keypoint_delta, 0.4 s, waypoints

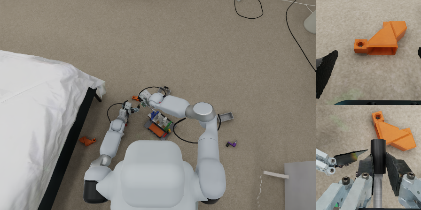R -121 1366 526, -40 86 31, 62 0 79, 19. L -192 1423 544, 29 50 82, 94 1 -34, 100. Camera 1495, 0 94 34, 100 0 0

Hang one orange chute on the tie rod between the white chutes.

R500500500508500510492500490 L516554543504500498496499501
